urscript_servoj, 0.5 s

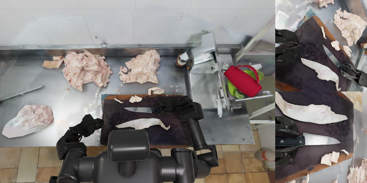R joints -2 -35 8 -103 11 13 81, 370 -177 46, 1 68 -73, 100 -1 1, 32. L joints 35 23 7 -161 -27 63 -68, 269 176 138, 43 -52 -74, -77 -64 0, 0. Camera 28 -32 1343, 35 -1 -94, -1 -100 1
servoj([-0.0308, -0.6053, 0.1371, -1.7996, 0.2000, 0.2184, 1.4219]) # right
rq_move(170) # right
servoj([0.6157, 0.3962, 0.1248, -2.8079, -0.4673, 1.1036, -1.1871]) # left
rq_move(255) # left

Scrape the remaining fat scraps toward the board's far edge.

servoj([0.1723, -0.6259, 0.0188, -1.9891, 0.2697, 0.0582, 1.2318]) # right
rq_move(255) # right
